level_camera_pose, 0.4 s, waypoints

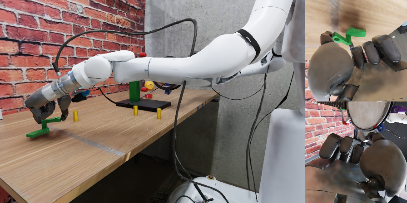R 211 -12 974, -80 31 -51, 49 82 -28, 10, tips -59 -153 225, -58 -171 225, -30 -140 134, -6 -137 139, 10 -146 127. L -350 196 571, -10 96 25, -91 1 -42, 57, tips -67 138 220, -66 209 220, -28 153 120, -7 157 116, 12 161 110. Camera 242, 0 22 98, 100 0 0
R553497494420531449549582472010t500500500i500500500m500500500r500500500l500500500 L412549393490596525409501458057t500500500i500500500m500500500r500500500l500500500

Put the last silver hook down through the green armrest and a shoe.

R553497494420531449549582472000 L413550390497596527401502484014
